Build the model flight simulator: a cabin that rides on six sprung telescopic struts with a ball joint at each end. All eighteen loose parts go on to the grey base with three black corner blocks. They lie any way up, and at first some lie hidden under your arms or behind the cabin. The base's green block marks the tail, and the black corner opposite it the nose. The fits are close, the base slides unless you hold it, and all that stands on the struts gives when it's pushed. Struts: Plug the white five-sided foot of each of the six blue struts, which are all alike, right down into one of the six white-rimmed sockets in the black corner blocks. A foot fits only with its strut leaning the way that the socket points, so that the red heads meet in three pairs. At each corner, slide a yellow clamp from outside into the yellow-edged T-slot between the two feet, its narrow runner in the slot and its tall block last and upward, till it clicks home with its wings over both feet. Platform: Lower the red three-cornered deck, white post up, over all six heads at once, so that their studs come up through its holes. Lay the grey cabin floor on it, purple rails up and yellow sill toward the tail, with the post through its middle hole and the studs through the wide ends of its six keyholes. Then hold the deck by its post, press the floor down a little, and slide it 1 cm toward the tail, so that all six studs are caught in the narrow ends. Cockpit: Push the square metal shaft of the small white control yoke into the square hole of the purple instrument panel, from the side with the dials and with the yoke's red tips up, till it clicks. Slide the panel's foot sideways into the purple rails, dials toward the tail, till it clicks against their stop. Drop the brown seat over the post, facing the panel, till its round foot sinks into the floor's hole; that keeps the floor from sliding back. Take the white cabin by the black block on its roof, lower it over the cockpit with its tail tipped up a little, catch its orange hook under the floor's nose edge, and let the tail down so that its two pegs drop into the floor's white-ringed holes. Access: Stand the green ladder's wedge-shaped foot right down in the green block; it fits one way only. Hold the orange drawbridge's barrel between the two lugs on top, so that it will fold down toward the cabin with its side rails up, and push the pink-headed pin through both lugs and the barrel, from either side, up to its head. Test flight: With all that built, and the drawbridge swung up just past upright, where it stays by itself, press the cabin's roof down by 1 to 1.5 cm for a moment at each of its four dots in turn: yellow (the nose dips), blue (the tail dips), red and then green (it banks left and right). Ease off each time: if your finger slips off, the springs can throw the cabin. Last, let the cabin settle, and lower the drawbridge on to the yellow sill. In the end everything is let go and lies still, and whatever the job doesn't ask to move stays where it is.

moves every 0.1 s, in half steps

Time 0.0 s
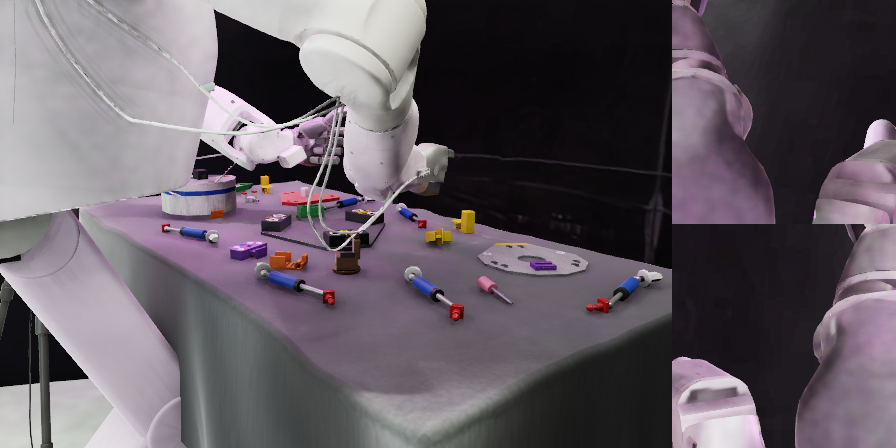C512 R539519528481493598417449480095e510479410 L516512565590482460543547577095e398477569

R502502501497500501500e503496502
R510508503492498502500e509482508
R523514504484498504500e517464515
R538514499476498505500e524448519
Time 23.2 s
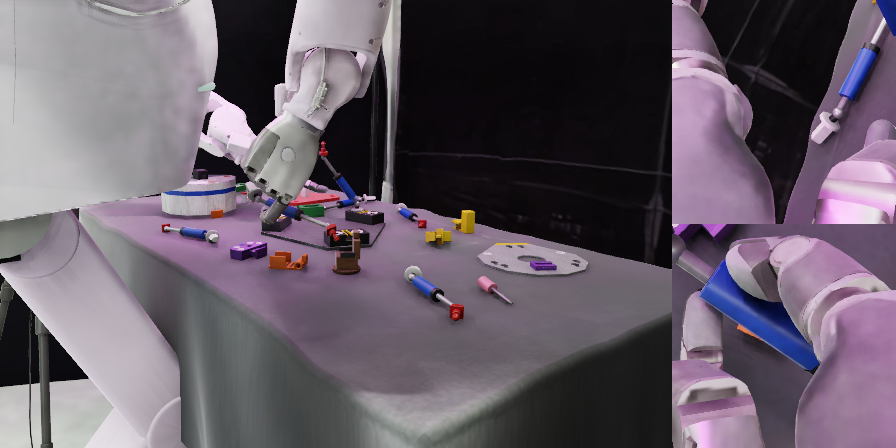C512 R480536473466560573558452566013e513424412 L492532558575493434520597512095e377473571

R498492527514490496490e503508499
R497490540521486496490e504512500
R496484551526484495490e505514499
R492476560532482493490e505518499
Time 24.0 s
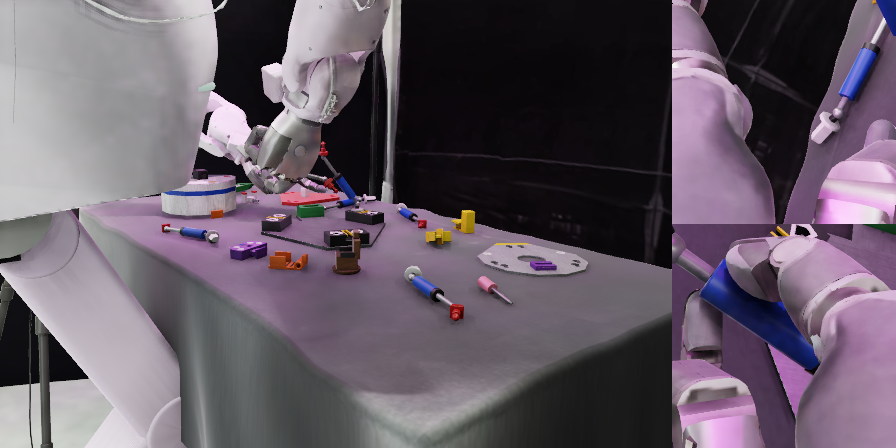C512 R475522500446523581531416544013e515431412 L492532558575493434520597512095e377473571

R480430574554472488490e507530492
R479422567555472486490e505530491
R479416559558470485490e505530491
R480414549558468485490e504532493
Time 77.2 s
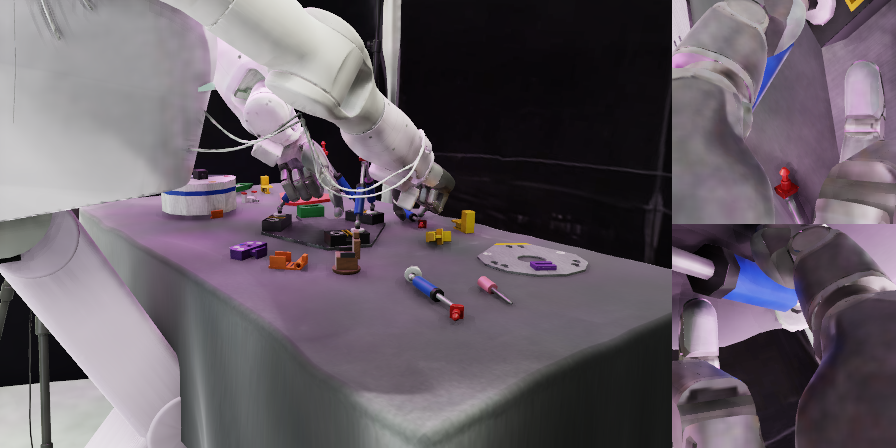C512 R544558554489589543408507461026e496485454 L504545509537570439503564576029e429449558

R499506502500500500485
R497504501500500500491
R497502501500500500485
R499500502500500500488
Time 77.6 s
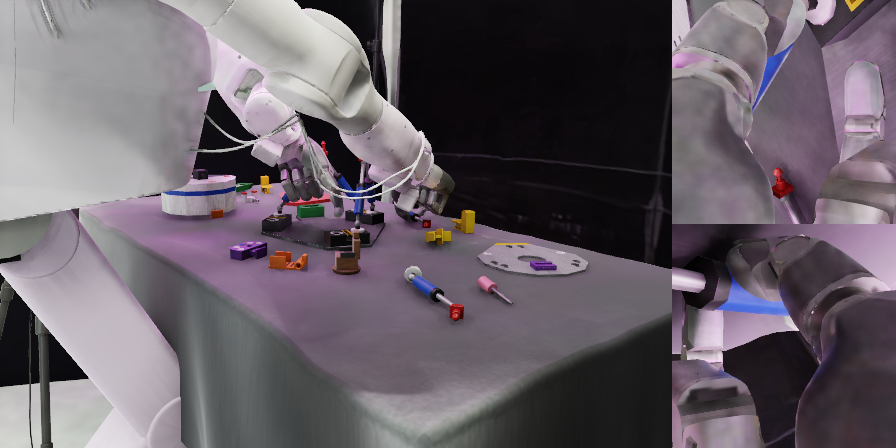C512 R544558554489589543408507462013e496485455 L504545509537570439503564576029e429449558

R500500500500500500490
R498500499500498500490
R500500500500500500490
hold
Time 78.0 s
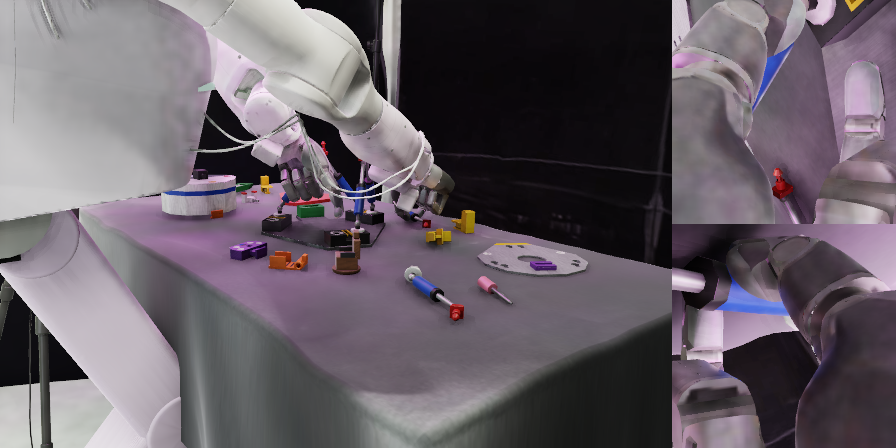C512 R544558554489589543408507461013e496485454 L504545509537570439503564576029e429449558

hold
hold
hold
R504474509503502506490e508490498
R512406530507506520490e530462492
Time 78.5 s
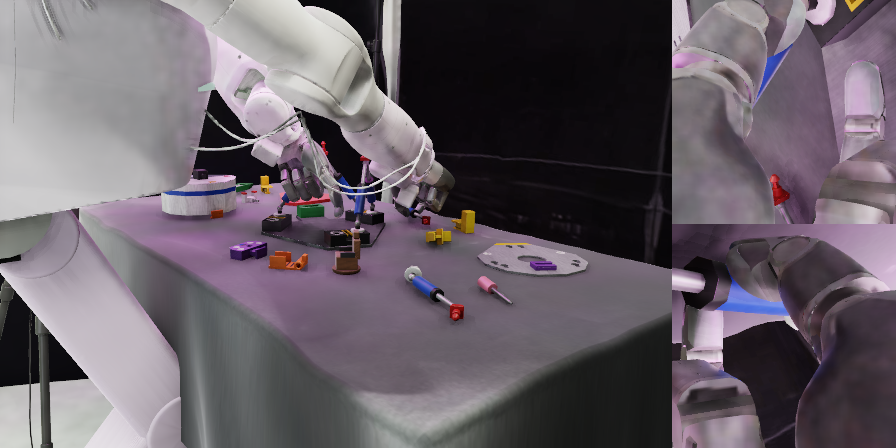C512 R544553556485588545407503463013e498482454 L504545509537570439503564576029e429449558

R511324548511504532490e553430485
R492268549514496539490e561410476
R466252531512486535490e553404469
R450280510506480525490e542416469
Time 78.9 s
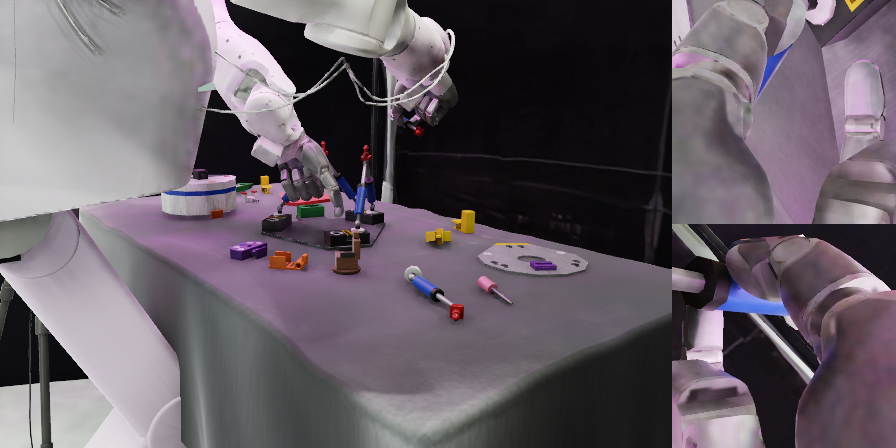C512 R539505564459577550412481456013e509465449 L504545509537570439503564576029e429449558

R463360496504484514490e522448478
R486450496502494504490e508482491
R498494499
hold
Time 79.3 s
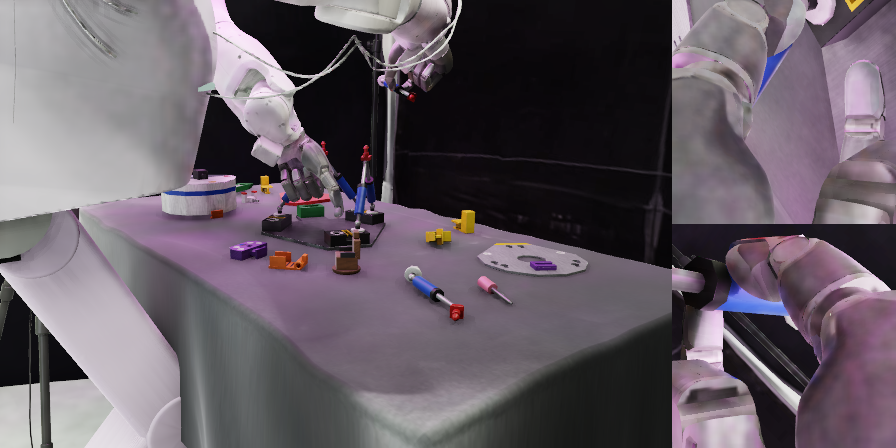C512 R535492564454574548415478452012e511460447 L504545509537570439503564576029e429450559

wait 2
L496488479487494499500e490510508
L488460442465478496500e470530524
L482436432455466494500e453544533
L486446457465472496500e460534525
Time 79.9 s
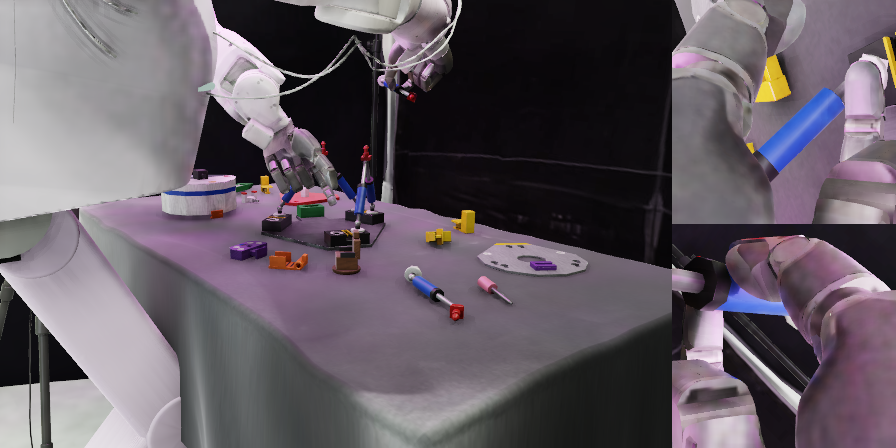C512 R535493564454574548415478452012e511460447 L502535498550553431494581558029e423455563

L494478487487488499500e482514510
L498498499
hold
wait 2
L505490503495498497500e490506506
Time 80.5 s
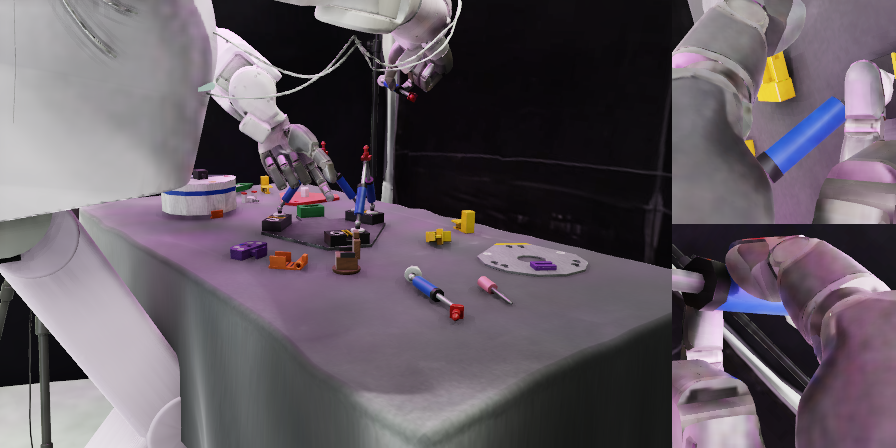C512 R535493564454574548415478452012e511460447 L501533497553550431492584554029e420458565

L519462511482488487500e467522517
L534430534470476476500e437536528
L538408573464466467500e409544532
L531394621465456461500e388544532
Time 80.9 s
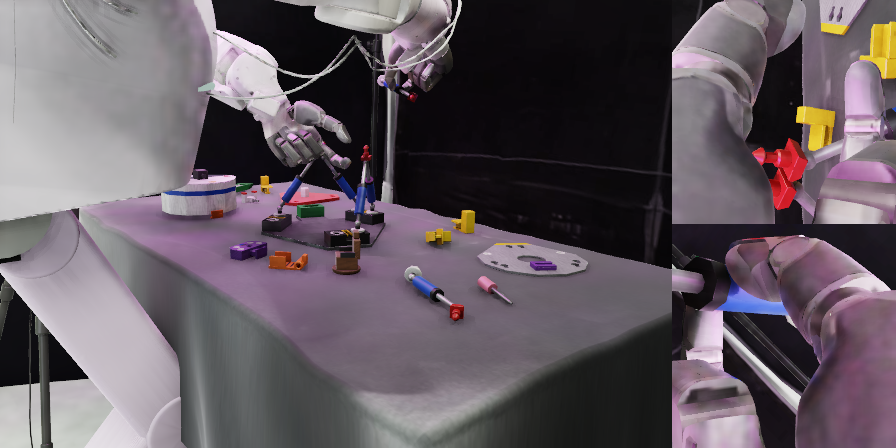C512 R535493564454574548415478452012e511460447 L509515509574520436503594533029e405465570

L514390661473450459500e376536525
L491396680484450460500e378524514
L471412671492454467500e390510505
L464432636498464476500e416500501
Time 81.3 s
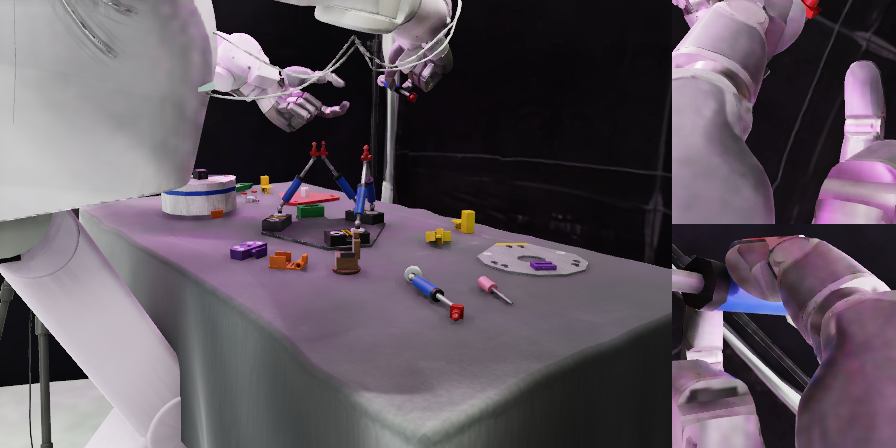C512 R535493564454574548415478452012e511460447 L506493545593490466520594527029e382469573

L473460581502480485500e449496500
L489488531500494496500e481498500
L497500505
hold
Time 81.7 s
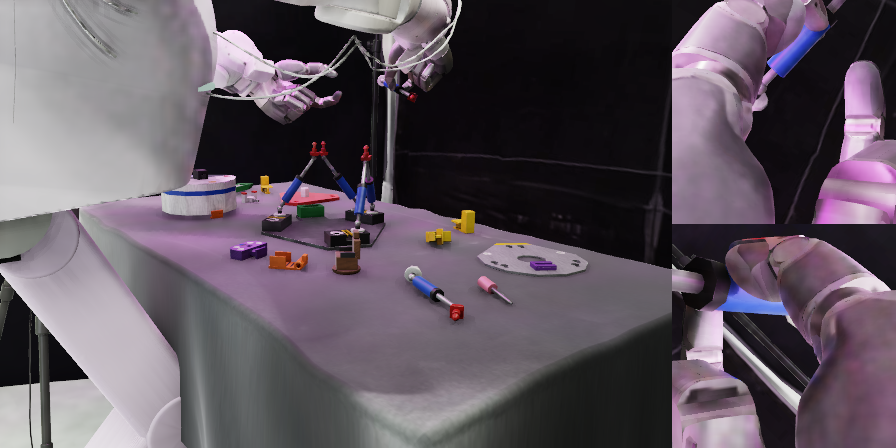C512 R535493564454574548415478452012e511460447 L504490552595487471522593529029e377469573

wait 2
L513500510499496497500e512502500
L541506541498488496500e538502502
L568510570497480494500e564498501
L577504582498476492500e577494499
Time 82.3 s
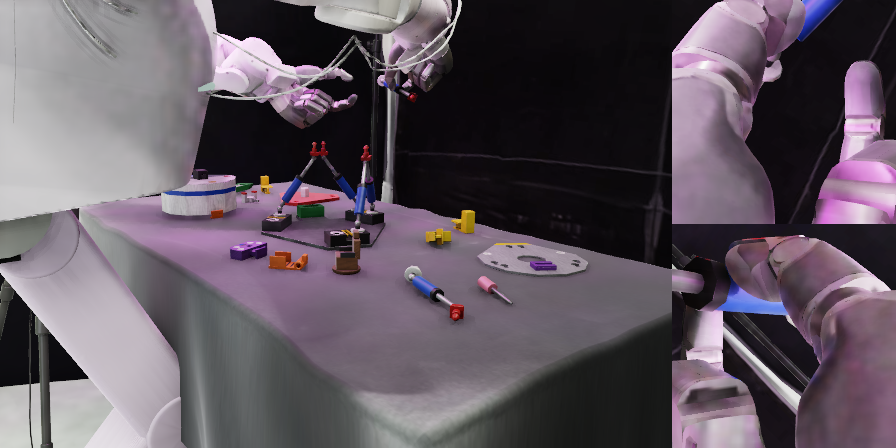C512 R535493564454574548415478452012e511460447 L514492564597483483522593530029e386469573

L567498575502476492500e571490498
L544494547503484495500e549490496
L517496515e519494500
hold
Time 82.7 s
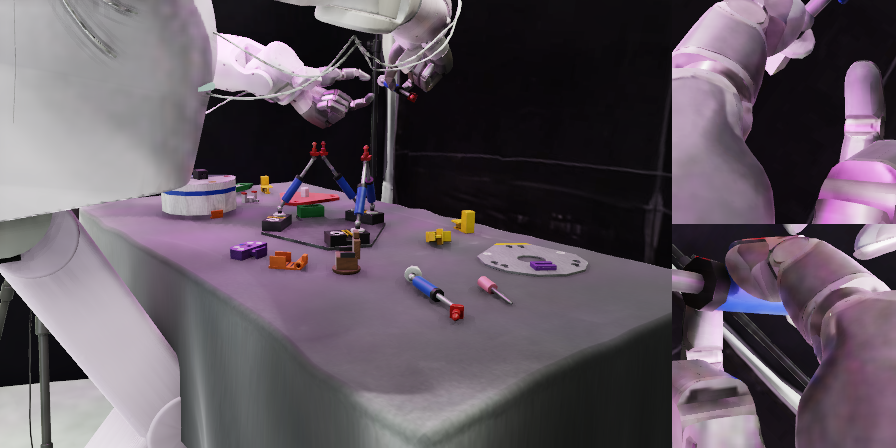C512 R535493564454574548415478452012e511460447 L522492573598480492521592533029e395467572

hold
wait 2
L510498499500500500507
L518496497499498502507
L518496497
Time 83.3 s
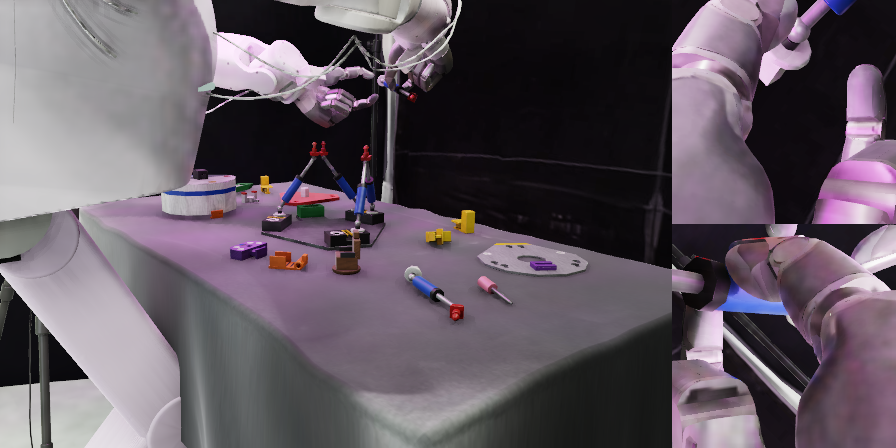C512 R535493564454574548415478452012e511460447 L524491572598481493521592533035e397467572

L515496497501498503500
L514498496
L514498496
L513498498
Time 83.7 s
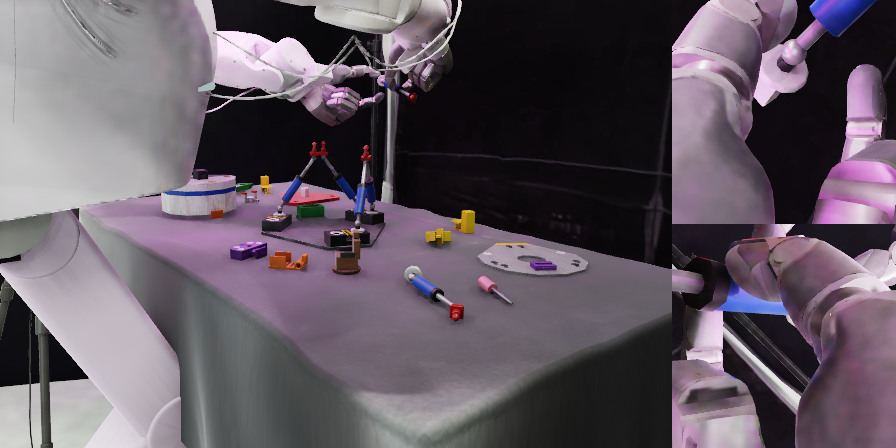C512 R535493564454574548415478452012e511460447 L527491572598482494519592534035e400467571

L510498499
L508498498
L508498498e512488500
L507498500e511486502
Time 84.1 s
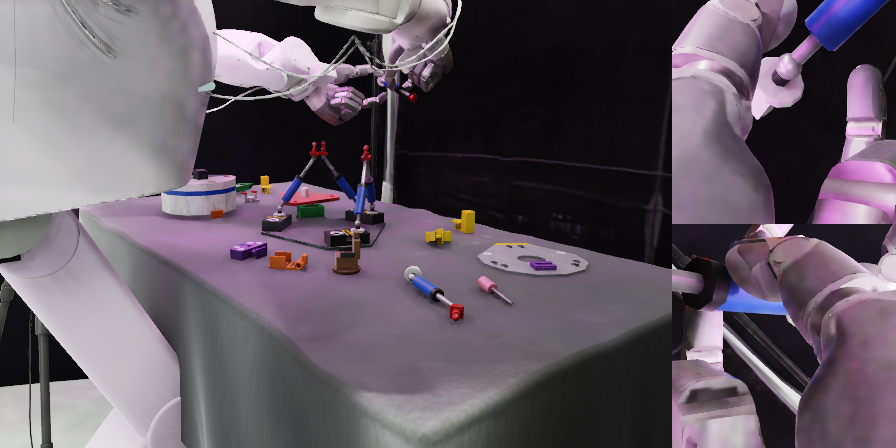C512 R535493564454574548415478452012e511460447 L529490571598482494519592534035e402466571

L507498500502500501495
L507500500500500500495
L507500500
L506500497
